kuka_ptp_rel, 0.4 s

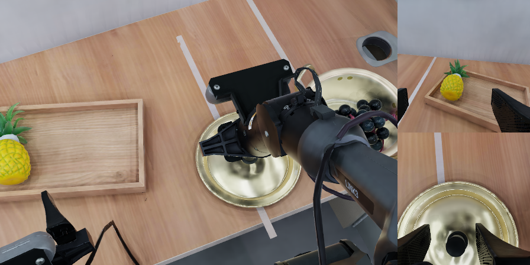R joints -4 72 -23 -2 24 3, 229 -164 51, 39 -2 -92, -6 -100 0, 51. L joints -2 2 0 11 20 -16, 180 166 153, 96 7 -28, 9 -99 6, 92. Camera -30 8 654, 43 -16 -89, -34 -94 0

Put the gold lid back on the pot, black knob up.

R: PTP_REL {A1 -0.03, A2 1.17, A3 2.61, A4 -0.16, A5 -3.73, A6 0.11}
R: GRIP(50.5)
